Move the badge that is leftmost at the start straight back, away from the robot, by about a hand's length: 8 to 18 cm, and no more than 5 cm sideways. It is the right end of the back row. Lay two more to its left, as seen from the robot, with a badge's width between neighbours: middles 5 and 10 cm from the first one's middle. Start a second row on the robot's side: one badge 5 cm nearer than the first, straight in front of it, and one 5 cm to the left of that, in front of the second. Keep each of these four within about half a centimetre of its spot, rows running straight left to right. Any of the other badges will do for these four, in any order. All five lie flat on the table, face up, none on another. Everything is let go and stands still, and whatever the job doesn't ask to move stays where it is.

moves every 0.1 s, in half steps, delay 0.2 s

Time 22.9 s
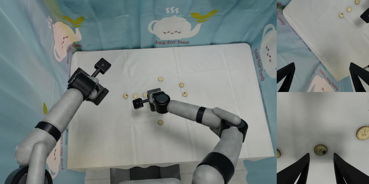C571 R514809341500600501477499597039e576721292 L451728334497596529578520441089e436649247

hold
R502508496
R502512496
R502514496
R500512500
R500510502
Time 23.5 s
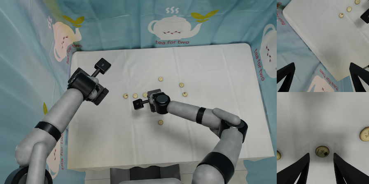C571 R515811340500600500477500597039e576722292 L451728334497596529578520441089e436649247

R498508502
R496504502
R496502504
R496502504
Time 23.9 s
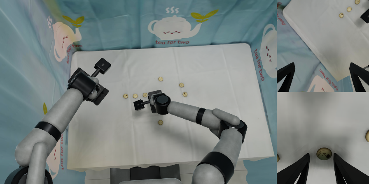C571 R515813340500600500478500597039e576722292 L451728334497596529578520441089e436649247

R498502504500498500495
R498502504500498500495
R498502502500498500493
R498502500500500498493
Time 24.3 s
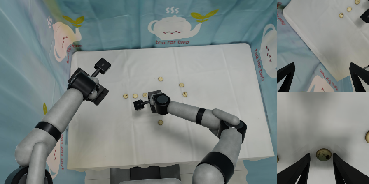C571 R515813340500600500477500597034e575723292 L451728334497596529578520441089e436649247

R498502500500500498493
R498502498500500500493
R498502498500500500493
R500502496500500500493
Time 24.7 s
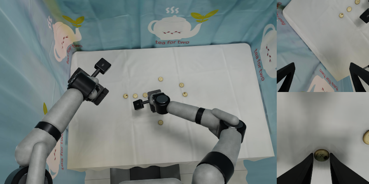C571 R515813341500600500477500597025e575723292 L451728334497596529578520441089e436649247

R500502496500500500493
R500502498500500500495
R502502498500500500495
R500490498500500500507
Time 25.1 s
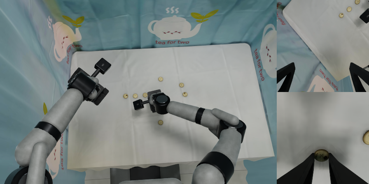C571 R515813341500600500477500597023e575723292 L451728334497596529578520441089e436649247

R498480500
R484462505
R473452512
R457464521
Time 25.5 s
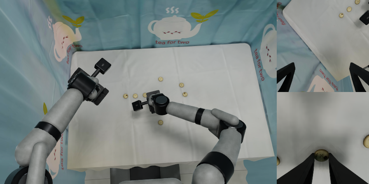C571 R513811340500600500476500597023e573722293 L451728334497596529578520441089e436649247

R437482520
R449498519
R469508514
R487514511
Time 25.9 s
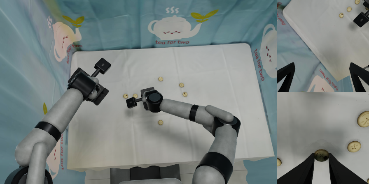C571 R504808342500600500475500597023e569722295 L451728334497596529578520441089e436649247

R496516506
R498510506
R495504510
R495502510
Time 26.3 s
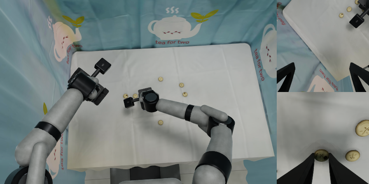C571 R504812342500600499477501597023e566724296 L451728334497596529578520441089e436649247

R495500510
R495496510
R495494510
R495494510
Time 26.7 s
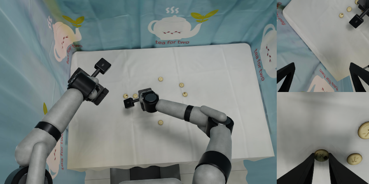C571 R504813342500600499477501597023e566725296 L451728334497596529578520441089e436649247

R495494510
R498494506
R500496504
R500498504
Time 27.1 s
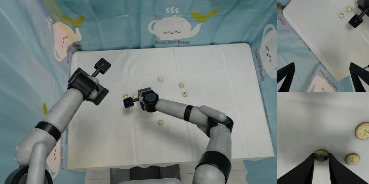C571 R503813343500600500477500597023e566725296 L451728334497596529578520441089e436649247

hold
hold
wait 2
R500500500500500500517
R500500500500500500517
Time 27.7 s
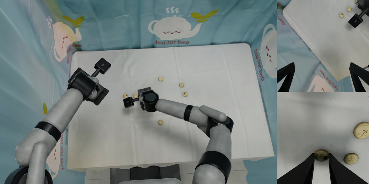C571 R503813343500600500477500597023e566725296 L451728334497596529578520441089e436649247

R502486496500500500511
R504470492
R520460471
R545458455
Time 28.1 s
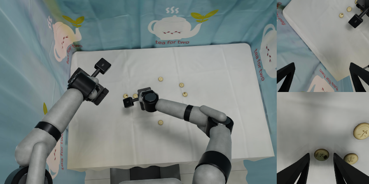C571 R501810343498600501475498597039e568724295 L451728334497596529578520441089e436649247

R571478426496504496500
R584490411496504496500
R579508415496504498500
R570518430496504498500
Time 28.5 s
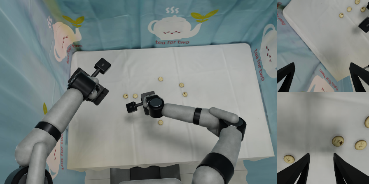C571 R512804329499600501474499597039e578718290 L451728334497596529578520441089e436649247

R547524453
R533532458496504498500
R518528475
R509520485
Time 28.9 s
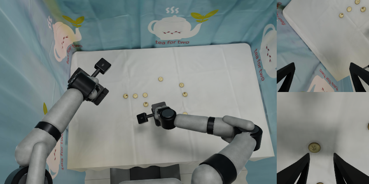C571 R520807322499600501476499597039e586717286 L451728334497596529578520441089e436649247

R508512493
R506506494
R506504496
R506504494
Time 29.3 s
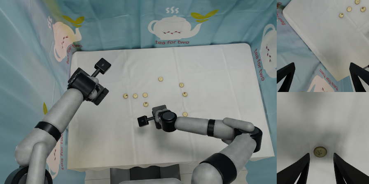C571 R520809320499600501476499597039e586718285 L451728334497596529578520441089e436649247

R504504496
R504502496
R504502498
hold
hold
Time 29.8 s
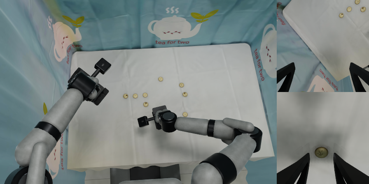C571 R520810320499600500476500597039e586719285 L451728334497596529578520441089e436649247

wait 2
R502506500
R502510498
R504512498
R500512498
R500510500
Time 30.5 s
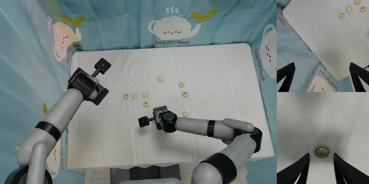C571 R521811319499600500477500597039e586719285 L451728334497596529578520441089e436649247

R496508500
R494506500
R494506500
R494504500
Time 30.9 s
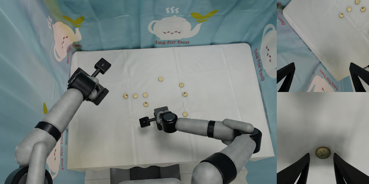C571 R522813320500600500478500598039e586720284 L451728334497596529578520441089e436649247

R494502500500498502495
R494502500500498500495
R494502500500498502493
R494502500500498502493
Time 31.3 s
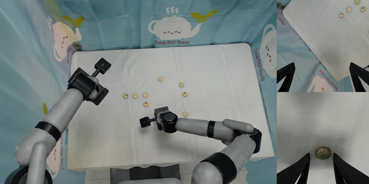C571 R523813320500600500478500597034e586720284 L451728334497596529578520441089e436649247

R496500500500498500493
R496500500500498500493
R494496500500498502493
R496496498498498500493
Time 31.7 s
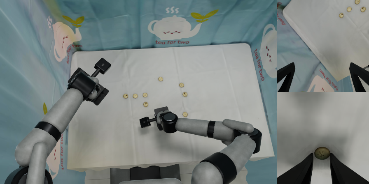C571 R522813320500600500477500597024e586720284 L451728334497596529578520441089e436649247

R496496500500498502493
R494498498500498502495
R496498498498498500495
R494498500500500500507
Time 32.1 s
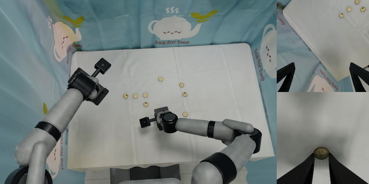C571 R522813319500600500477500597023e586720284 L451728334497596529578520441089e436649247

R496498498
hold
hold
R496486502
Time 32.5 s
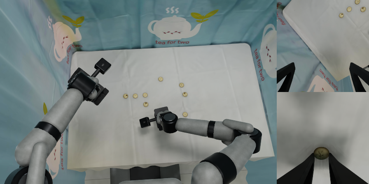C571 R522813319500600500477500597023e586720284 L451728334497596529578520441089e436649247

R494472502
R477456519
R462450534
R431456554
R414466569
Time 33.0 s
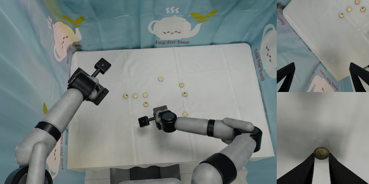C571 R519807321501600499476501597023e583718287 L451728334497596529578520441089e436649247

R401484572
R400494570
R412506559
R423512549
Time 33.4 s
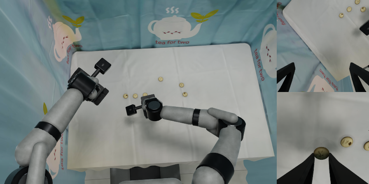C571 R503805335502600499478501598023e570720295 L451728334497596529578520441089e436649247

R446520533
R465526516
R482526505
R492520504
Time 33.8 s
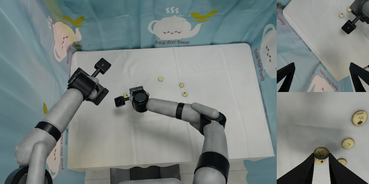C571 R493809343501600500477500597023e558724298 L451728334497596529578520441089e436649247

R494512506
R494510506
R494506506
R494504506
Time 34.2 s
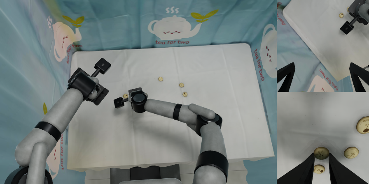C571 R493812342501600500477501597023e556726298 L451728334497596529578520441089e436649247

R494500506
R494498506
R494498506
R494498506
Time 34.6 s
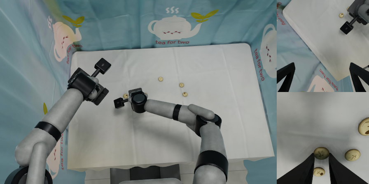C571 R492813343501600500477501597023e556727298 L451728334497596529578520441089e436649247

R494498506
R496498504
hold
hold
hold
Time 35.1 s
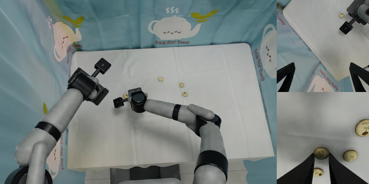C571 R492813343501600500477500597023e556727298 L451728334497596529578520441089e436649247

R500500500500500500517
R500500500500500500517
R500484500500500500511
R500470500
R506446494
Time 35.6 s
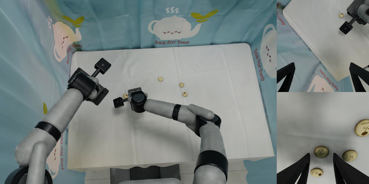C571 R492813343500600500477500597039e556726298 L451728334497596529578520441089e436649247

R514428495
R535420490
R545416483
R549428481
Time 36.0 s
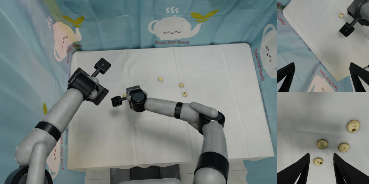C571 R491799342499600501475499597039e560720299 L451728334497596529578520441089e436649247

R547442483
R531472486
R516492493
R508500494
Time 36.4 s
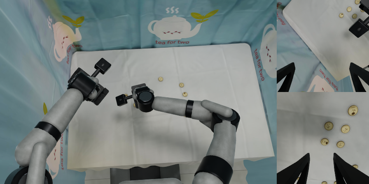C571 R498788339499600502475498597039e567712298 L451728334497596529578520441089e436649247

R506500492
R506502492
R508502494
R508502496
R504500496
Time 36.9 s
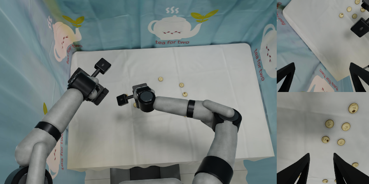C571 R498788339500600501476499597039e568711298 L451728334497596529578520441089e436649247

hold
hold
hold
hold
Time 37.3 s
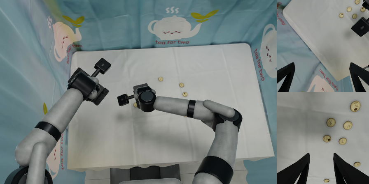C571 R499788339500600500477500597039e568711297 L451728334497596529578520441089e436649247

hold
hold
hold
hold
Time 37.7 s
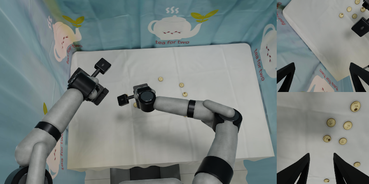C571 R499788338500600500477500597039e568711297 L451728334497596529578520441089e436649247

hold
hold
hold
hold
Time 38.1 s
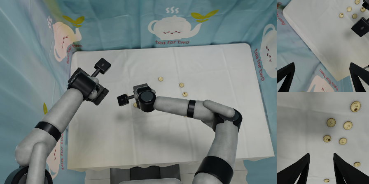C571 R499788338500600500477500597039e568711297 L451728334497596529578520441089e436649247

hold
hold
hold
hold
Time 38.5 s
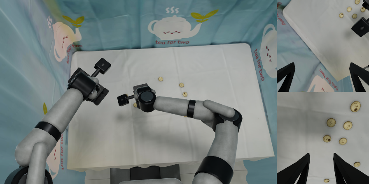C571 R499788338500600500477500597039e568711297 L451728334497596529578520441089e436649247

done
